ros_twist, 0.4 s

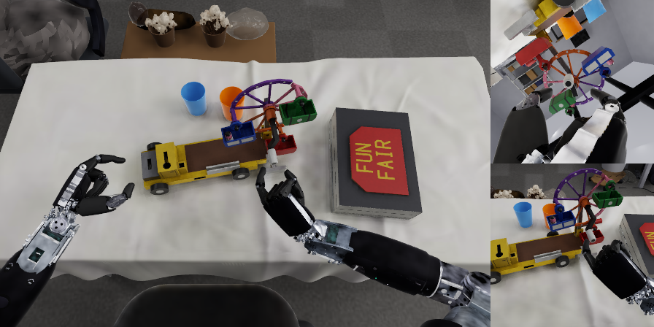R 376 -89 144, 98 19 -1, -16 83 53, 55, tips 28 2 146, 17 78 143, 2 26 75, -14 30 76, -32 34 79. L 363 207 181, 41 -91 -3, 89 40 20, 44, tips -16 16 142, -6 82 138, 6 33 70, 22 35 69, 39 39 69. Camera 112 -23 772, 42 0 -91, -1 -100 0

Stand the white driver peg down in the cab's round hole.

right_twist: {linear: {x: -0.021, y: -0.010, z: 0.002}, angular: {x: 0.14, y: 0.07, z: 0.02}}
right_gripper: {position: 0.062}
right_thumb: {thumb_x: 0.000, thumb_y: 0.000, thumb_z: 0.000}
right_index: {index_x: 0.000, index_y: 0.000, index_z: 0.000}
right_middle: {middle_x: 0.000, middle_y: 0.000, middle_z: 0.000}
right_ring: {ring_x: 0.000, ring_y: 0.000, ring_z: 0.000}
right_little: {little_x: 0.000, little_y: 0.000, little_z: 0.000}
left_twist: {linear: {x: 0.024, y: -0.041, z: 0.006}, angular: {x: 0.08, y: 0.11, z: -0.03}}
left_gripper: {position: 0.035}
left_thumb: {thumb_x: 0.000, thumb_y: 0.003, thumb_z: 0.000}
left_index: {index_x: 0.000, index_y: -0.006, index_z: -0.001}
left_middle: {middle_x: 0.000, middle_y: 0.000, middle_z: 0.000}
left_ring: {ring_x: 0.000, ring_y: 0.000, ring_z: 0.000}
left_little: {little_x: 0.000, little_y: 0.000, little_z: 0.000}
